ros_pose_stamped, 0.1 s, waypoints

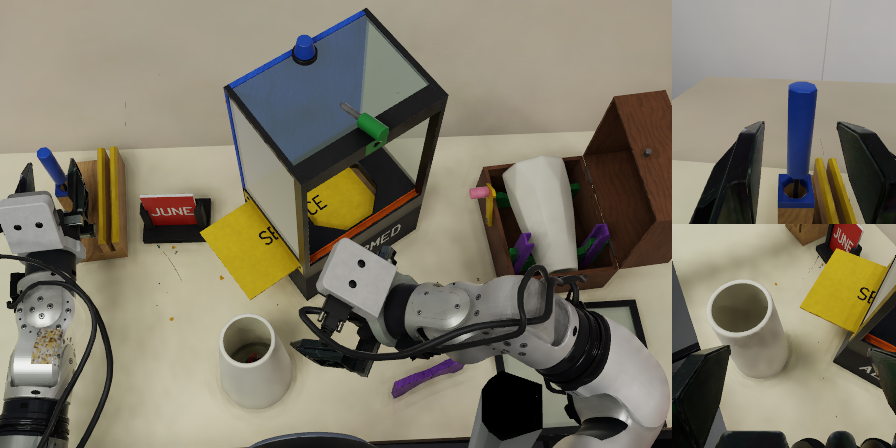R 252 -6 164, 32 69 -65, 90 -43 -1, 79. L 430 275 137, 100 10 2, 10 -100 1, 39. Camera -9 2 875, 44 -4 -90, -5 -100 1
right_pose: {position: {x: 0.2516, y: -0.0055, z: 0.1642}, orientation: {x: -0.769, y: -0.481, z: -0.353, w: 0.228}}
right_gripper: {position: 0.0792}
left_pose: {position: {x: 0.4296, y: 0.2749, z: 0.1366}, orientation: {x: -0.698, y: -0.037, z: -0.714, w: 0.031}}
left_gripper: {position: 0.0393}

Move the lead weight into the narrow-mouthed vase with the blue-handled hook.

right_pose: {position: {x: 0.2505, y: -0.0419, z: 0.1729}, orientation: {x: -0.773, y: -0.467, z: -0.359, w: 0.234}}
right_gripper: {position: 0.0800}
left_pose: {position: {x: 0.4355, y: 0.2762, z: 0.1328}, orientation: {x: -0.701, y: -0.036, z: -0.712, w: 0.032}}
left_gripper: {position: 0.0396}
